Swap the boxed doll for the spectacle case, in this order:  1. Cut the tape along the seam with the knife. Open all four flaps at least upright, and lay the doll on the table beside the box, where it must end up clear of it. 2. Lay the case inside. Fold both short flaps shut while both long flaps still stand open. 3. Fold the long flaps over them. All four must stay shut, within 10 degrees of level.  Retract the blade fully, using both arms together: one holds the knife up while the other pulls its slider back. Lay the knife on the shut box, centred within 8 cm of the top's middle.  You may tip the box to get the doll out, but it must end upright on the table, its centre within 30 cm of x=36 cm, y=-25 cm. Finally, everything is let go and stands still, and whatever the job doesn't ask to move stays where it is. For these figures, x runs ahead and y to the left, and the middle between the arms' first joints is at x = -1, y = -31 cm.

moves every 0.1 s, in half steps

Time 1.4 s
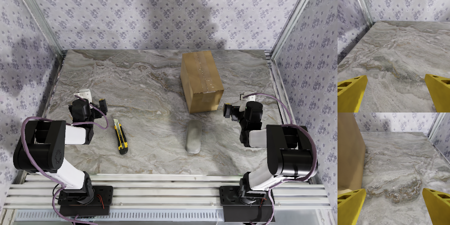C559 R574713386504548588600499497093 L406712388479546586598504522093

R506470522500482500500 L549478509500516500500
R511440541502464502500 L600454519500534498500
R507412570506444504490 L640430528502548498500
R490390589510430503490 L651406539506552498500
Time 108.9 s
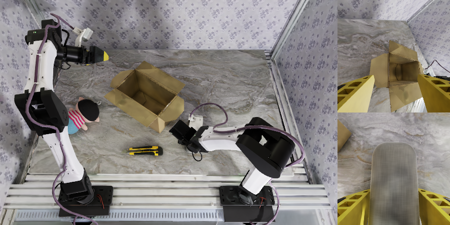C559 R523729354507584554599499489066 L433664405578554531562436454070

R499398488
R493364484
R487382493507502508490
R491420493504502506490
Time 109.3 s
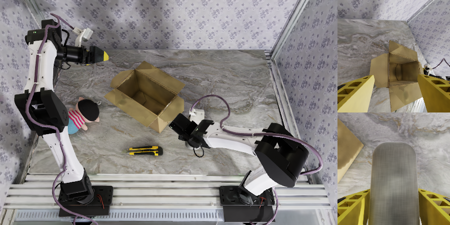C559 R522716353507584554599499489066 L433664405578554531562436454070

R501460490
R501472492
R492468497504502506490
R488466501507502508490
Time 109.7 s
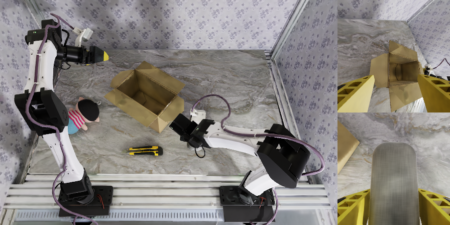C559 R524716351510585552599496489066 L433664405578554531562436454070

R484466503507502508490
R486470505507502508490
R492480505506502506490
R500492502
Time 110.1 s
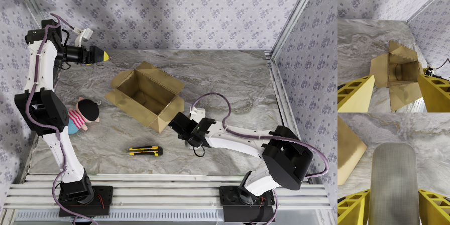C559 R522712352506584554599500488066 L433664405578554531562436454070

hold
R504502502
R504502502
R504502502
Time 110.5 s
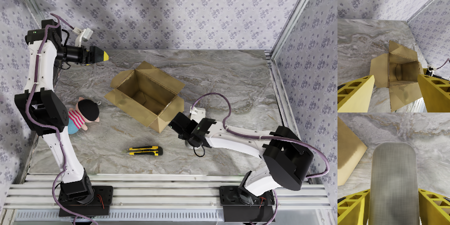C559 R522712352507584555599500487066 L433664405578554531562436454070

R504502500
R504504500
R504504498
R504504498
R504504498
R504504498
R502504498
R502504498
R504504498
R502504498
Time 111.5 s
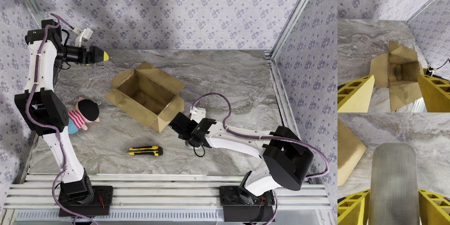C559 R522712352507583555599500487066 L433664405578554531562436454070

hold
hold
hold
R508448499500490500490
R518394499500482500490
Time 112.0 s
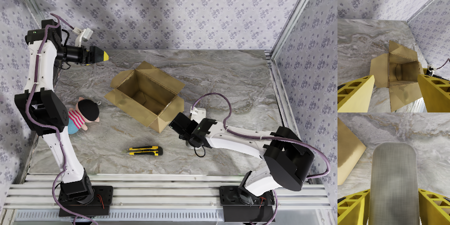C559 R523710351507583555599498489066 L433664405578554531562436454070

R522344500502476502490
R518318503502472504490
R497336514498460502490
R479362520494450494490
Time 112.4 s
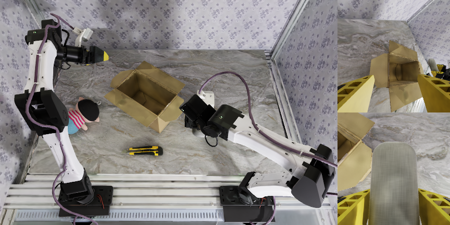C559 R525681354497580560600503502066 L433664405578554531562436454070

R435418539491438493490
R398458555492430495490
R371502569492428495490
R357514578494428500490
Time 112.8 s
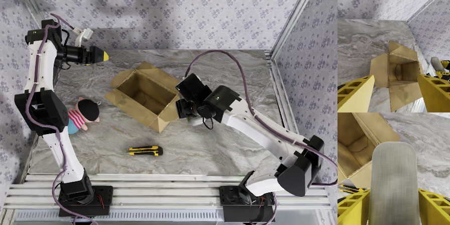C559 R514676361487584553595496531066 L433664405578554531562436454070

R346502585503430512490
R340488594507430520490
R336482596510430521490
R336482598510430521490
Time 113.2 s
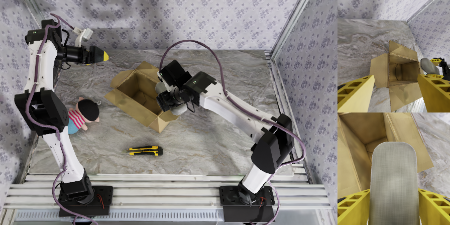C559 R495679372472585545581496558066 L433664405578554531562436454070

R338486596508430522490
R344490591507430520490
R386490562505448520490
R434494529501466514490
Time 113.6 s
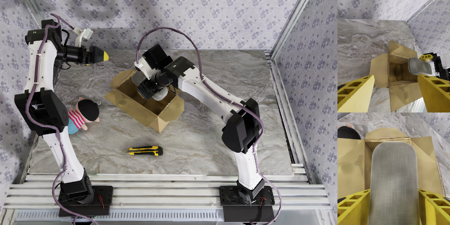C559 R476679385458582538564497577066 L433664405578554531562436454070

R470494506497480512490
R475488510499486514490
R475486514499490514490
R475486514499492514490
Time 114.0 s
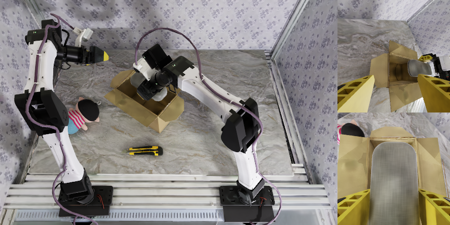C559 R475679384456582536560498580066 L433664405578554531562436454070

R479490514499494512490
R482500507499494508490
R486506505498496506490
R488500505
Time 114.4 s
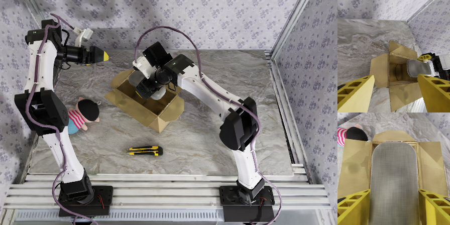C559 R473679385452582533558501582066 L433664405578554531562436454070

R492494505
R496492504
R498494504
R502496502
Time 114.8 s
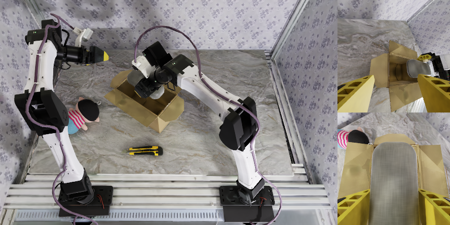C559 R472678386450580533557501582066 L433664405578554531562436454070

hold
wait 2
R498518500
R494536500500502498490
R492554499498504496490
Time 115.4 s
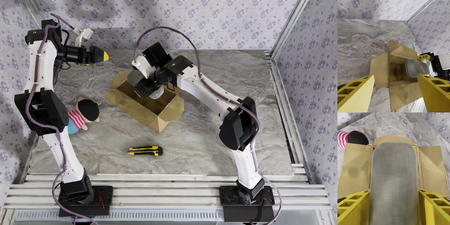C559 R471680386450580534558501582066 L433664405578554531562436454070

R492566497496504494490
R490568499496504494490
R488574503495506492490
R490584503493506488490
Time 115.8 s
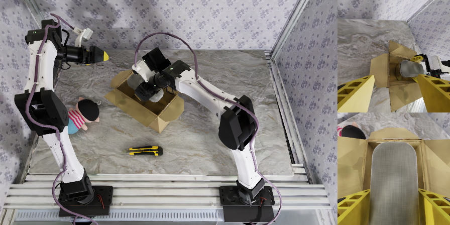C559 R471687387451580533558502582066 L433664405578554531562436454070

R490592501491504487490
R494594496489504485490
R494594494489504483490
R495594492487504481490
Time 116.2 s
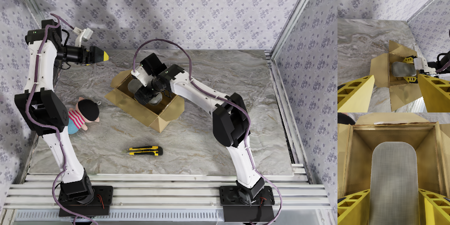C559 R469698388454584530558503581066 L433664405578554531562436454070

R495594492486504477490
R495586492486504477490
R495576490486504475490
R501570486484502475490
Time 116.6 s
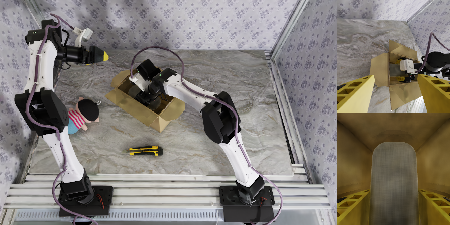C559 R468709390460588526558503581066 L433664405578554531562436454070

R505572484484502473490
R511574479484502473490
R514572475484502475490
R514566473486502477490
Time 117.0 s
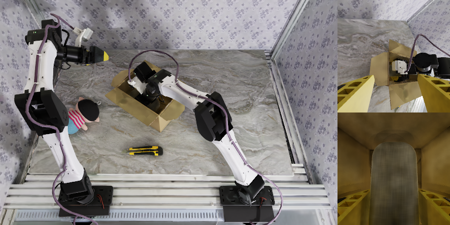C559 R467718391466592522559503581066 L433664405578554531562436454070

R512562475486502477490
R508544477491502481490
R508532475491502483490
R512524471493502484490
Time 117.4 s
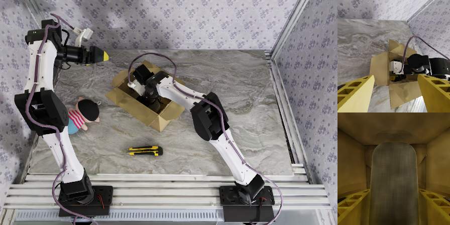C559 R467722391469593520559503581066 L433664405578554531562436454070

R512520473493502486490
R510522475493502486514
R510522473493502486506
R510520475493502488500
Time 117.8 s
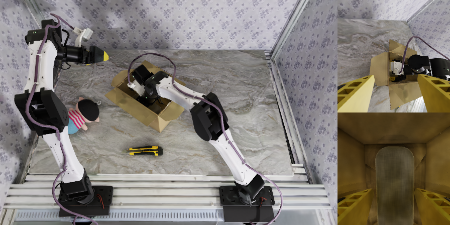C559 R467722391470593520560502580067 L433664405578554531562436454070

R510520477493500488500
R511520481493498490500
R509518483493498492500
R509518485493498492500
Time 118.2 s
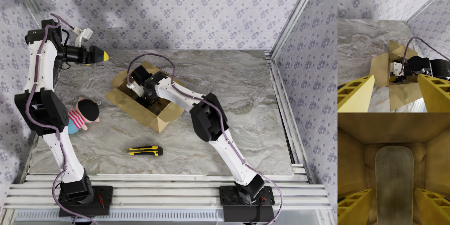C559 R467722390472594520560501580067 L433664405578554531562436454070

R509518487494498494500
R507518489496498494500
R507514491496498494500
R507510491496498494500
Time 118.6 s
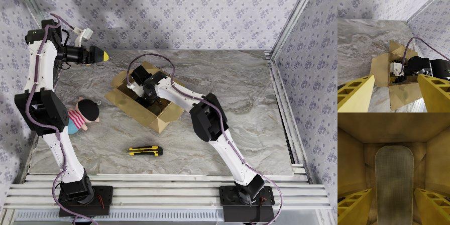C559 R467722389472594520560501580067 L433664405578554531562436454070

R507510491496498496493
R507510491496498496493
R504508494498498498495
R502506498
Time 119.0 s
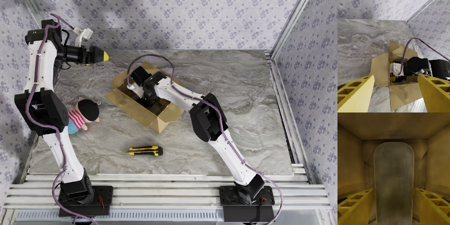C559 R468722389474595519560501580063 L433664405578554531562436454070

R502506498
R500500500500500500500
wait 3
R502482500500500500504 L512524529496504502519
R502462498 L522546561492508505519
R504436498502500504494 L526582562486512505514
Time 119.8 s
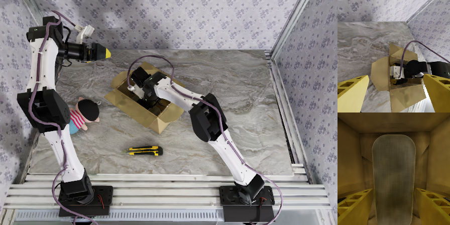C559 R470723386478596516560501580064 L435663409579553530561438451089

R496406506509500511492 L523626546474514504505
R495384512520500527494 L513652515466512502500
R493358515531500540494 L506644504472514502500
R495328514542500553493 L506638498478514502500
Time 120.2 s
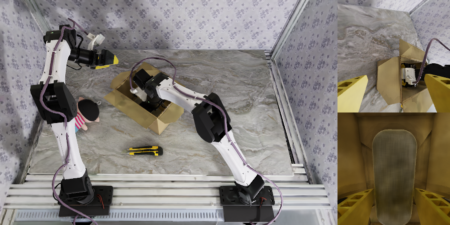C559 R475721381480597513560502580063 L437680412581556519558431456092

R482300529551500567490 L510642495476516500500
R467276544557500574490 L508616495480514499500
R465266549558500576490 L506584498488510501500
R473268542557500574490 L504550496492508501500
